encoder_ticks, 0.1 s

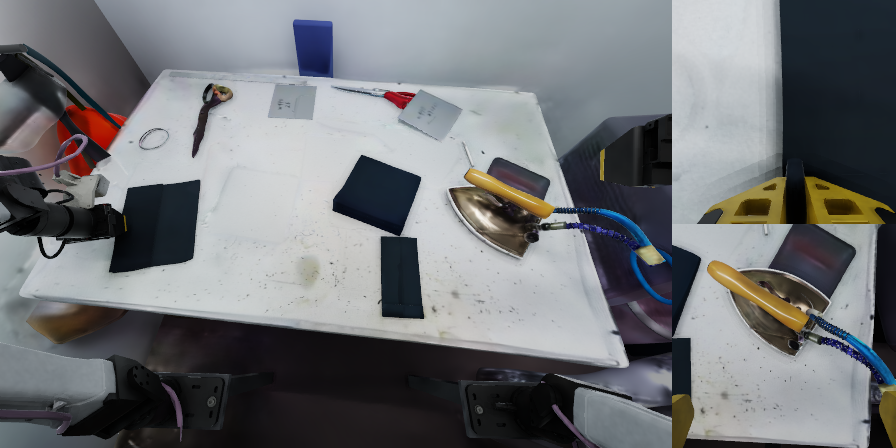R joints -13 77 97 -84 -5 -10, 273 -355 299, 44 -1 -90, -2 -100 1, 94. L joints 36 102 57 -24 10 24, 320 508 25, 39 7 -92, 18 -98 0, 8. Camera 63 12 552, 46 2 -89, 2 -100 -1
1903,2928,3152,1095,1992,1931,94,2460,3205,2699,1772,2162,2317,8

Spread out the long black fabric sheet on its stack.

1903,2928,3152,1095,1992,1931,94,2458,3194,2703,1760,2162,2316,0
